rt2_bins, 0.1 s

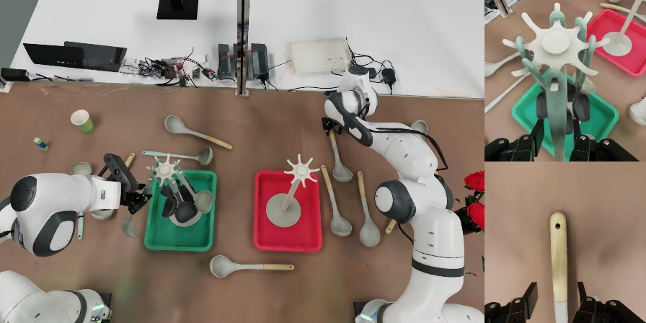R 743 -411 54, -14 -2 -99, 14 -99 0, 50. L 328 274 364, 33 -40 -86, -77 -63 0, 37. Camera 25 -16 1267, 42 0 -91, 4 -100 2

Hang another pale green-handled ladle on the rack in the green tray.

0 128 128 128 128 128 128 110 128 128 128 128 128 128 149
